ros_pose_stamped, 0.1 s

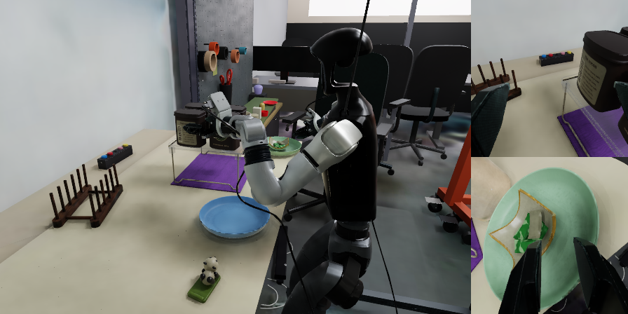R 184 -470 62, 82 -13 -55, -47 -71 -53, 26. L 385 70 247, 93 -34 -14, -34 -94 3, 85. Camera -10 859 506, 31 -87 -38, -94 -34 0
right_pose: {position: {x: 0.1842, y: -0.4704, z: 0.0616}, orientation: {x: -0.803, y: 0.362, z: -0.456, w: 0.127}}
right_gripper: {position: 0.0263}
left_pose: {position: {x: 0.3847, y: 0.0699, z: 0.2474}, orientation: {x: 0.744, y: -0.121, z: 0.645, w: 0.125}}
left_gripper: {position: 0.0846}

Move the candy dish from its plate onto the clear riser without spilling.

right_pose: {position: {x: 0.1840, y: -0.4704, z: 0.0614}, orientation: {x: -0.803, y: 0.362, z: -0.456, w: 0.127}}
right_gripper: {position: 0.0249}
left_pose: {position: {x: 0.3821, y: 0.1061, z: 0.2224}, orientation: {x: 0.748, y: -0.115, z: 0.644, w: 0.114}}
left_gripper: {position: 0.0854}
